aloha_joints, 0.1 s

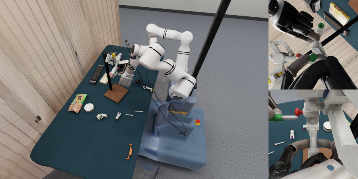R joints 82 -86 24 -113 6 91 1, 463 0 250, 32 82 -47, 93 -36 0, 14, tips 14 97 113, 4 114 148, -8 77 94, -25 82 78, -43 76 77. L joints -110 -46 -12 -97 -117 56 21, 403 56 290, 67 -68 -30, 20 56 -81, 11, tips 16 97 111, 44 109 138, 34 76 79, 51 74 70, 61 81 51. Camera 133 785 1053, 15 -63 -76, -97 -24 0
[-1.928, -0.807, -0.206, -1.699, -2.045, 0.975, 0.363, 0.11, 0.016, 0.097, 0.111, 0.044, 0.109, 0.138, 0.034, 0.076, 0.079, 0.051, 0.074, 0.070, 0.061, 0.081, 0.051, 1.428, -1.500, 0.416, -1.975, 0.113, 1.582, 0.026, 0.13, 0.014, 0.097, 0.113, 0.004, 0.114, 0.148, -0.008, 0.077, 0.094, -0.025, 0.082, 0.078, -0.043, 0.076, 0.077]

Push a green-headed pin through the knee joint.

[-1.924, -0.823, -0.209, -1.671, -2.051, 0.986, 0.377, 0.00, 0.016, 0.097, 0.111, 0.043, 0.109, 0.138, 0.034, 0.076, 0.079, 0.051, 0.074, 0.070, 0.061, 0.081, 0.051, 1.428, -1.500, 0.416, -1.975, 0.113, 1.582, 0.026, 0.00, 0.014, 0.096, 0.114, 0.004, 0.114, 0.148, -0.008, 0.077, 0.094, -0.025, 0.082, 0.078, -0.043, 0.076, 0.077]
